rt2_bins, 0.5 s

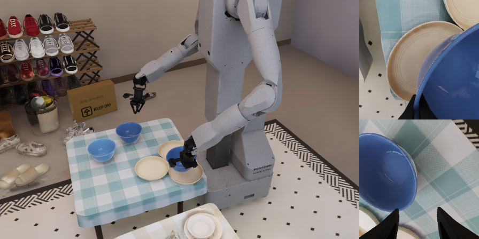R 477 -277 162, 22 22 -95, -67 -68 -31, 44. L 346 302 127, 0 -32 -95, 2 -95 32, 4. Base. Camera 825 1534 1343, -28 -78 -56, -94 34 0

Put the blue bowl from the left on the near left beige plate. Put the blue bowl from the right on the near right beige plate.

0 128 129 128 128 128 129 127 122 138 128 130 130 126 255 128 128 128
